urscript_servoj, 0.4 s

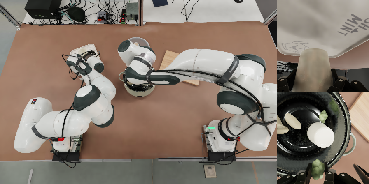R joints 66 29 -6 -92 -4 104 44, 314 -13 179, -4 -31 -95, 31 -91 28, 29. L joints 87 -70 -115 -140 -4 184 90, 586 471 88, 64 56 -53, -65 76 0, 71. Camera -89 25 1037, 35 1 -94, 0 -100 -1
servoj([1.1604, 0.5113, -0.1130, -1.5977, -0.0674, 1.8120, 0.7702]) # right
rq_move(173) # right
servoj([1.5162, -1.2276, -2.0034, -2.4513, -0.0705, 3.2047, 1.5689]) # left
rq_move(52) # left

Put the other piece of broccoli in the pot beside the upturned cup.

servoj([1.1981, 0.6148, -0.1177, -1.4192, -0.0972, 1.7005, 0.8331]) # right
rq_move(254) # right
servoj([1.4996, -1.2557, -1.9961, -2.4570, -0.0692, 3.2124, 1.5530]) # left
rq_move(168) # left
